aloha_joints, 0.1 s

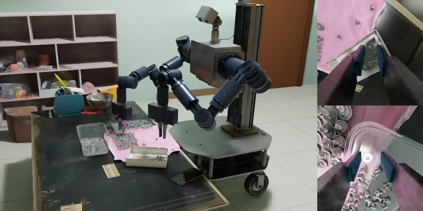R joints 163 -112 24 19 56 -82 -161, 523 -158 12, 3 2 -100, 34 -94 -1, 33. L joints -134 -87 147 -101 -43 119 78, 405 231 120, 1 0 -100, -50 87 -1, 19. Camera 958 1674 848, -33 -88 -34, -94 35 0
[-2.341, -1.524, 2.567, -1.770, -0.757, 2.075, 1.359, 0.21, 2.837, -1.955, 0.416, 0.334, 0.975, -1.431, -2.802, 0.36]

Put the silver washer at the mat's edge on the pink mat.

[-2.341, -1.524, 2.567, -1.770, -0.757, 2.075, 1.359, 0.20, 2.838, -1.958, 0.415, 0.328, 0.974, -1.429, -2.804, 0.37]
